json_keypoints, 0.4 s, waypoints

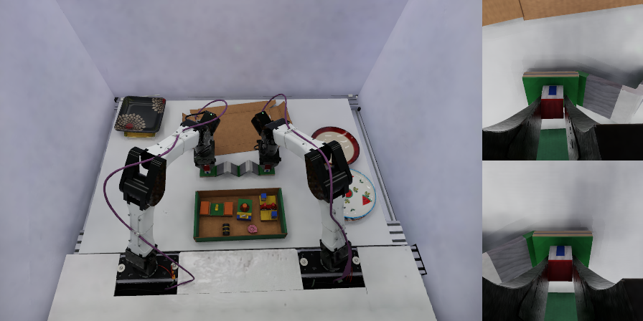R 362 -119 33, 18 1 -98, 1 -100 -1, 22. L 363 118 40, 20 -3 -98, 1 -100 3, 22. Camera -158 4 953, 51 -2 -86, -3 -100 1
{"right": {"points": [340.7, -121.0, 150.5, 362.2, -98.5, 32.8, 362.7, -140.3, 32.3]}, "left": {"points": [339.1, 121.1, 157.3, 362.9, 96.8, 40.4, 362.3, 138.7, 39.0]}}

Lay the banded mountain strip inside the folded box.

{"right": {"points": [341.5, -107.8, 158.4, 365.5, -90.8, 41.7, 365.9, -110.8, 40.5]}, "left": {"points": [341.8, 117.5, 163.1, 367.5, 100.9, 46.6, 367.1, 120.9, 45.4]}}
